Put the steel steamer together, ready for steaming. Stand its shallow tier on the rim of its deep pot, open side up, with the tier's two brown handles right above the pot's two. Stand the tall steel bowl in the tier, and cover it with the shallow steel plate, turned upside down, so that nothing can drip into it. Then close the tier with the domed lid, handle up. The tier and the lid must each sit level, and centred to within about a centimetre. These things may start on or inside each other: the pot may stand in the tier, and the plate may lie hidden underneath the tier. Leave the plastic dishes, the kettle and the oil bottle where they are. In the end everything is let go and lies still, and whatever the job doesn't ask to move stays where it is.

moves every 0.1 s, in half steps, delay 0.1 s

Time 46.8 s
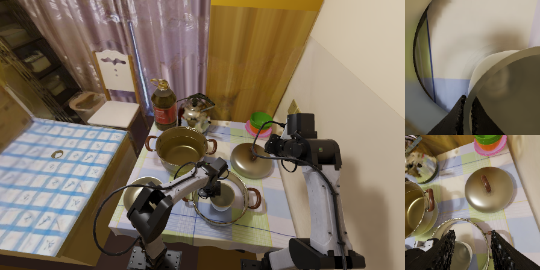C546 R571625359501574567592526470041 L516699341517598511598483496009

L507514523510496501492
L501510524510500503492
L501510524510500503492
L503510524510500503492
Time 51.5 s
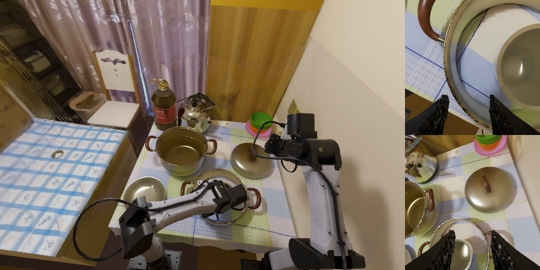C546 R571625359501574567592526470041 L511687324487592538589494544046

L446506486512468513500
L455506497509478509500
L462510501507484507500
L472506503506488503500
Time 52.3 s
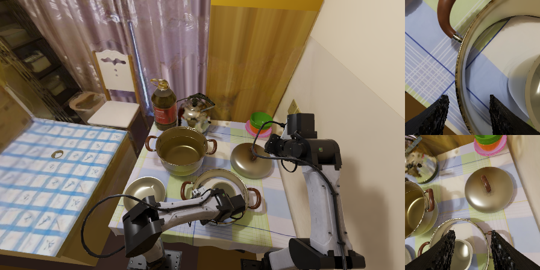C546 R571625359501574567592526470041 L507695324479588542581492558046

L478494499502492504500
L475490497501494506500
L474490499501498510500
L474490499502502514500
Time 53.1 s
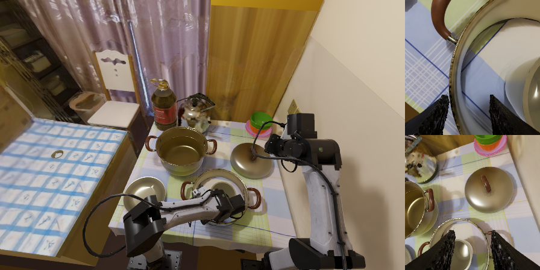C546 R571625359501574567592526470041 L508696325480587544581489558046

L473486493499500510500
L473488491497500510500
L473488491497500510500
L473488491497500510500
L473488491497500510500
L473488491497500510500
L473488491497500510500
L473488491497500510500
L473488491497500510500
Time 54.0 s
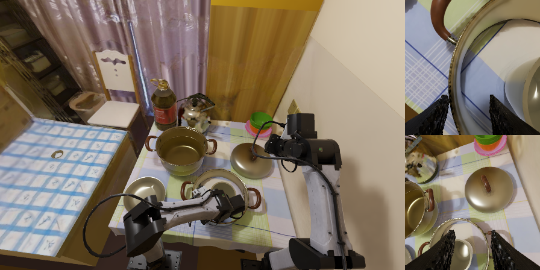C546 R571625359501574567592526470041 L507696326479587545581489558046

L477488493497500508500
L483490494
L490490497
L494490499
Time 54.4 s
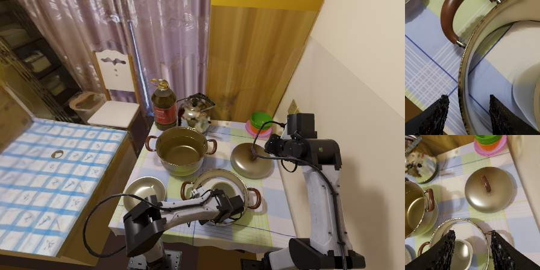C546 R571625359501574567592526470041 L505696325475587544581494558046

L496490498
L498490498
L498490500
L498492500
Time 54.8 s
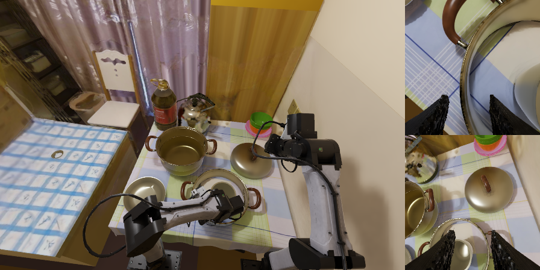C546 R571625359501574567592526470041 L504696325475587543581495558046

L498492500
L498492500
L498492500
L498492500
L498492500
L500494500
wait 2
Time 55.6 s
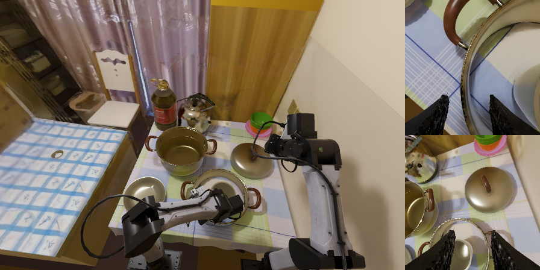C546 R571625359501574567592526470041 L504695325476587544581494558046

hold
L493514505
L483532512
L478550519
L487554526
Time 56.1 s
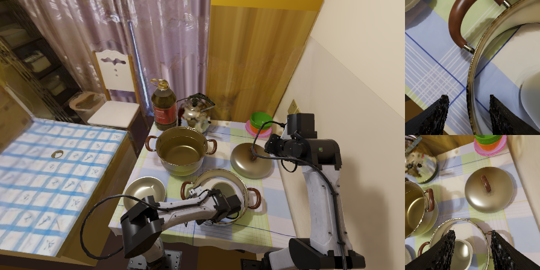C546 R571625359501574567592526470041 L500698325473587542581497559046

L503544526505502491500
L511536527507504489500
L515532526507504489500
L513530525505502491500
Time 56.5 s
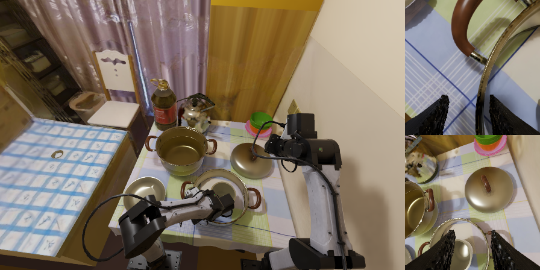C546 R571625359501574567592526470041 L497704327472587541581498559046

L515526522505502491500
L516522518505502493500
L512524515503502496500
L510524515
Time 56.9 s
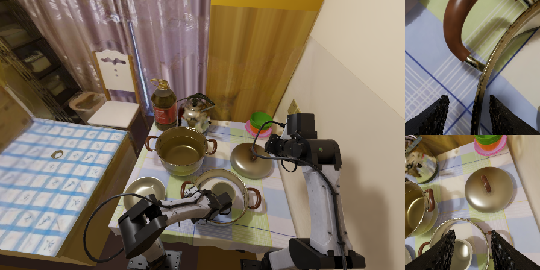C546 R571625359501574567592526470041 L497707329474587543581496559046

L508528515
L508530515
L509526511
L509524509
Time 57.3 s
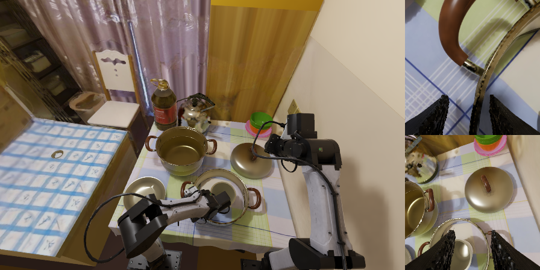C546 R571625359501574567592526470041 L496708331475587543581495558046

L509520507
L509520507
L509520507
L509518505
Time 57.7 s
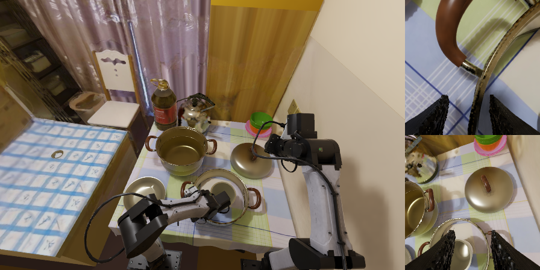C546 R571625359501574567592526470041 L496708331475587543581494558046

L507518505
L507518505
L507518505
L507518505
L507518505
L507516505
L506510503
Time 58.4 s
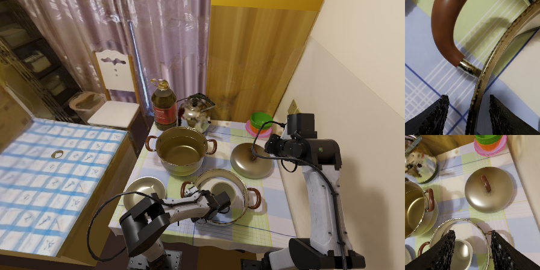C546 R571625359501574567592526470041 L497710331475587543581495558046

L504504503
hold
hold
hold
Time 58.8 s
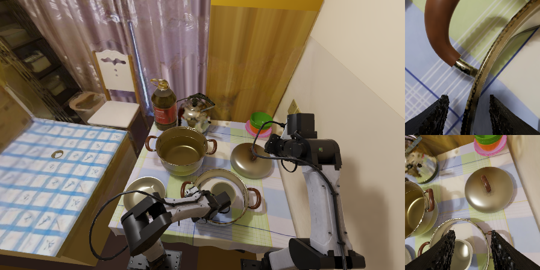C546 R571625359501574567592526470041 L497711332475587544581494558046

hold
L500500500500500500460
L500498498500500500460
L500498498500500500474
L495498495498500502493
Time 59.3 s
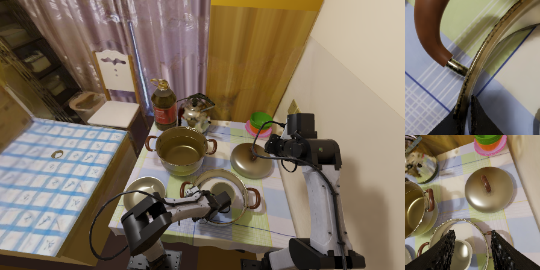C546 R571625359501574567592526470041 L498711332476586544581493558008

L495498495498498502493
L495500495498498502493
L495498495
L495498495
L503466508509496493493
L513434521518494486493
L517412526524492481493
L520388530529492474493
L522366532529492474493
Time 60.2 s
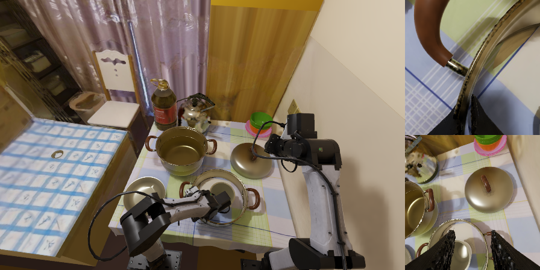C546 R571625359501574567592526470041 L496709331475587543582495557008

L528348533531492470493
L537368540532492468493
L535366536534490466493
L526362531530490468493
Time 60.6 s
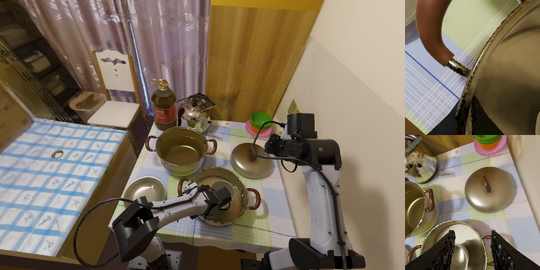C546 R571625359501574567592526470041 L495699331474586543582496557008

L516338520531494470493
L519356522532496468493
L514344512536500465493
L501336506534502468493
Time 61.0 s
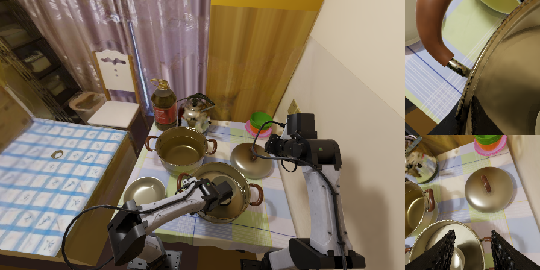C546 R571625359501574567592526470041 L495686331475586544583495556008

L505358509533500470493
L499346508534502466493
L482342520536500465493
L465326530536502465493
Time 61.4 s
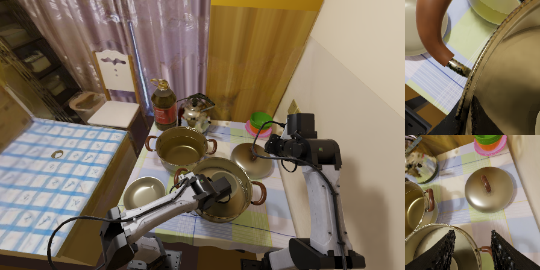C546 R571625359501574567592526470041 L492673329478586547585493552008

L477352531536498465493
L474376551532492466493
L478400567527490471493
L488414566523492471493
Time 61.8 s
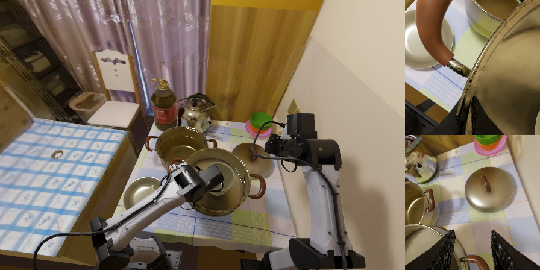C546 R571625359501574567592526470041 L485660332480585550586490550008

L499416579528488466493
L515420591532490464493
L516422605536490462493
L525422596540490461493
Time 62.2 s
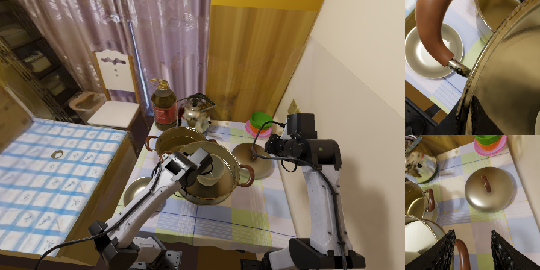C546 R571625359501574567592526470041 L477657340474586545583495556008

L524420600544490461493
L519418607546490460493
L512418617546490462493
L501420627548484466493
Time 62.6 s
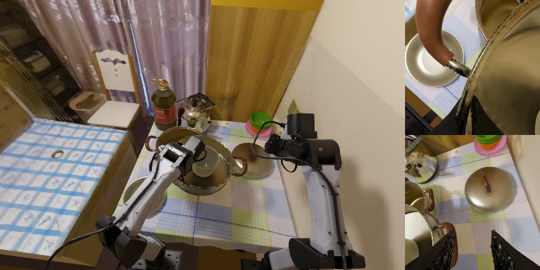C546 R571625359501574567592526470041 L473656348472586542580496560008

L499418631549484468493
L503416629551486468493
L497418625549484470493
L491418624547482474493
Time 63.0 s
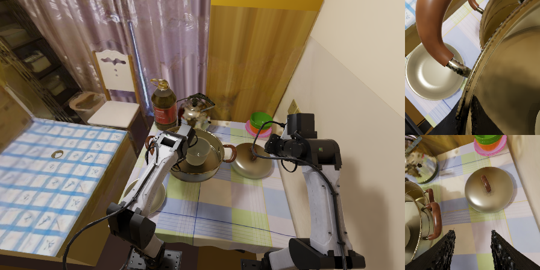C546 R571625359501574567592526470041 L465657361467586539574498567008

L492420616546484476493
L494416618550490476493
L494412618551498476493
L495404625553506476493
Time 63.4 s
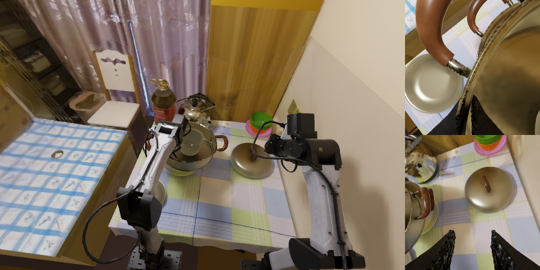C546 R571625359501574567592526470041 L459658372464586535570500572008

L509404608555506475493
L523404590557504475493
L521408594555510475493
L507408612554516478493
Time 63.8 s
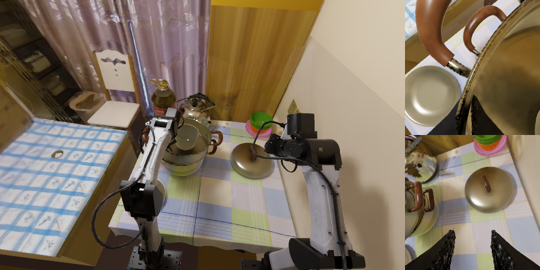C546 R571625359501574567592526470041 L454657380464586536571500571008

L506410620554518478493
L506418598558510479493
L515422573560508479493
L527436559560506477493
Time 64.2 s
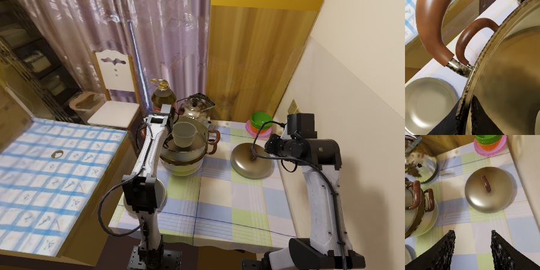C546 R571625359501574567592526470041 L449660388466586537574501567008

L531442555560506477493
L531420555566504476493
L530408553564502476493
L533412555560502479493
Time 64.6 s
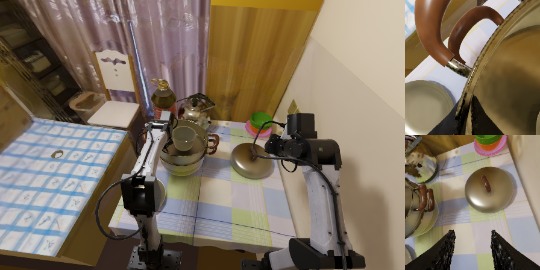C546 R571625359501574567592526470041 L449668388468587538575499566008

L531416557556502479493
L528426553550502482493
L526436549543502487493
L523452544533502490493
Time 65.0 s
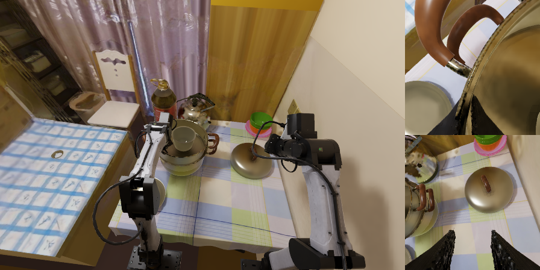C546 R571625359501574567592526470041 L449669388469586540575496566008

L521464538525502493493
L520470536523502493493
L518478534520502496493
L516486530516502498493
L514492531512502499493
L511496529510502501493
L509502527508500501493
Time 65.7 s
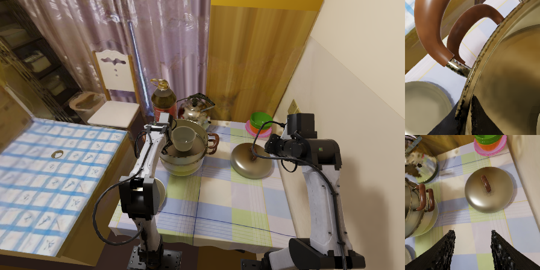C546 R571625359501574567592526470041 L449669388469586540576497565008

L509506527506500501493
L507512525504500503493
L507514525
L507512525
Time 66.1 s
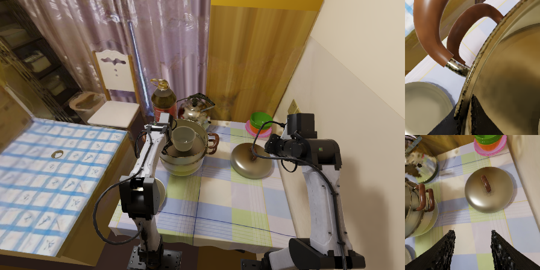C546 R571625359501574567592526470041 L449669388469586540576498565008

L507512525
L507512525
L507512525
L507512525
L507512525
L507510523
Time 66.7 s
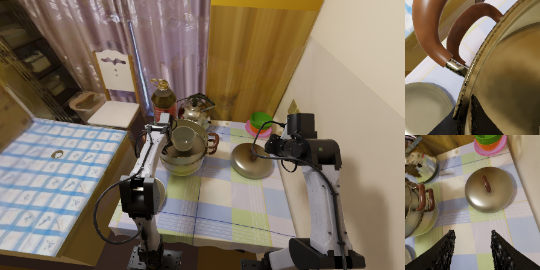C546 R571625359501574567592526470041 L449670388468586540577499564008

L507508523506496499493
L505508524506496497493
L507508523506496497493
L505506522508496497493
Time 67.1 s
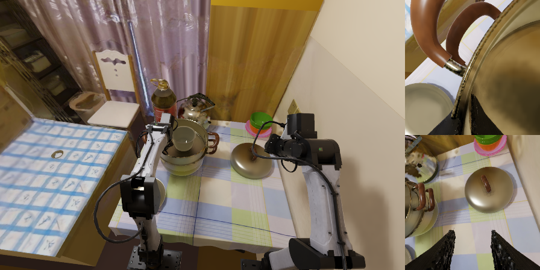C546 R571625359501574567592526470041 L449670388467586539577501563007

L505506522508494497493
L505506522508494497493
L505506522508494497493
L505506522508494497493
L505506522508494497493
L505506522508494497493
L505506522507494495493
L505506522507494495531
R500498498 L505506522508494497531
R481504496505500505489 L512484497504498498522
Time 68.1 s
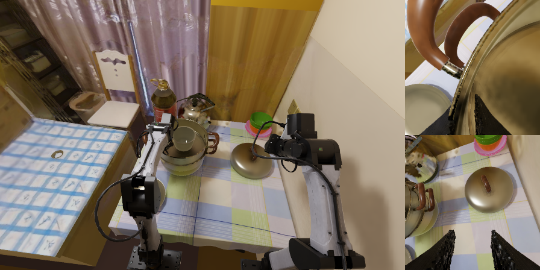C546 R571625359501574567592526470041 L449671390466586539577501564026

R465508492507500509489 L520450463500500496500
R450510488510502515494 L527432438494504497500
R458492489514500512500 L525432443495502495500
R454494489514502514500 L517416442503500494500
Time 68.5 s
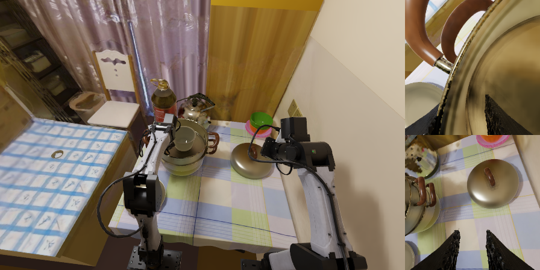C546 R566629357497576565591529470031 L451671388465586536577505563037

R446510488512502517500 L511404438507496493500
R429530482506498519500 L510386430511496493500
R448520488508500515500 L511390438515496492500
R451514492510502515500 L488406429515488492500
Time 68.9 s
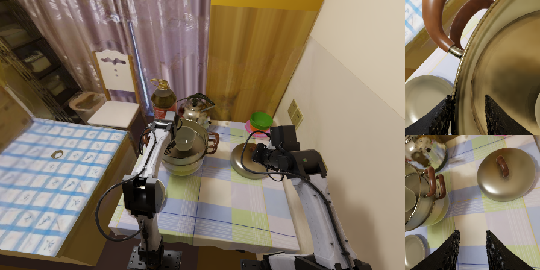C546 R557635355490576564589535472031 L452664384465587536577505563037

R443516491510502517500 L462426420515480490500
R430526486508502519500 L445438412515472488500
R450514490510504515500 L452450421513476488500
R453514494510506515500 L457448425514476486500
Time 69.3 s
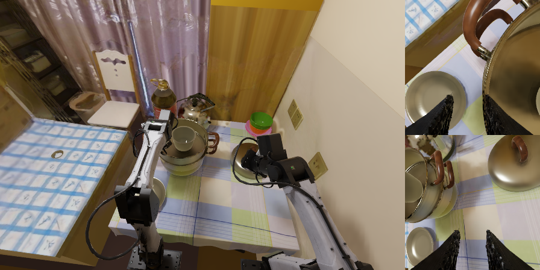C546 R547642352483576563587542473031 L447657377464585537572500569037

R449516492510506517500 L463450428516478484500
R436526485508504519500 L459448422518476482500
R451516492508504515500 L472452431516482482500
R453512494510506517500 L476450432518484482500
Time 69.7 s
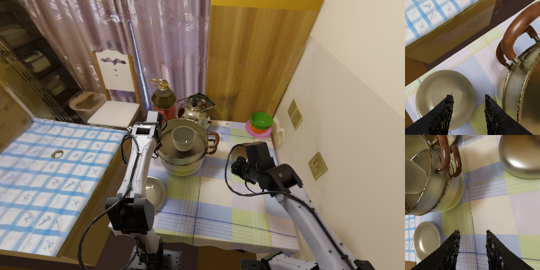C546 R537649349477576561584547474031 L438654370460584537562495578037

R447514494511506521500 L478454430518484480500
R434526486507502523500 L467456423518480480500
R451514492508504519500 L480458434516484482500
R449512496508504519500 L484458435518486482500
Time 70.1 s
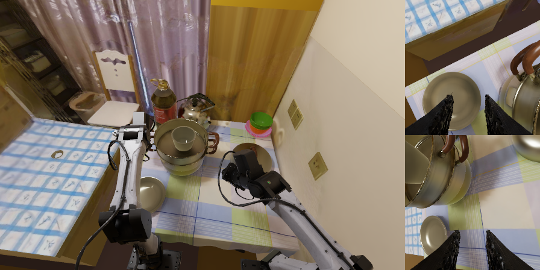C546 R528656346471575560581553474031 L430649364458583537553489584037

R443514495509504521500 L482458436518484482500
R432526488507502523500 L471456429520480482500
R447518492506504519500 L485456437520486484500
R447516496507506521500 L489450439522488485500
